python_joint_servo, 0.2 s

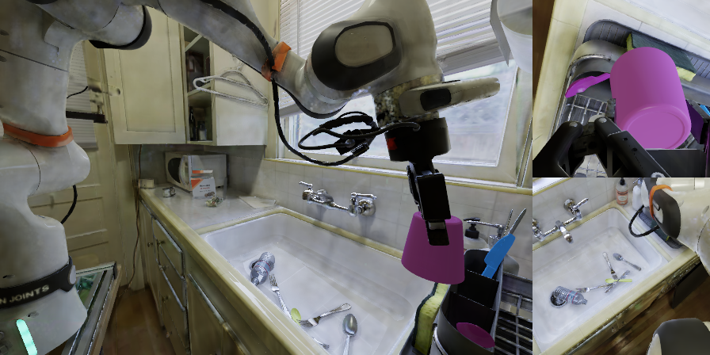R joints -31 18 1 -100 -9 133 30, 601 -376 428, 15 -22 -96, 82 57 0, 61. Camera 240 -533 566, 44 88 -18, 90 -44 0
arm.servo_j([-0.541, 0.312, 0.010, -1.739, -0.151, 2.319, 0.515])
arm.gripper.move(0.061)

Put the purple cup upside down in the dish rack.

arm.servo_j([-0.593, 0.492, -0.010, -1.428, -0.102, 2.166, 0.463])
arm.gripper.move(0.021)
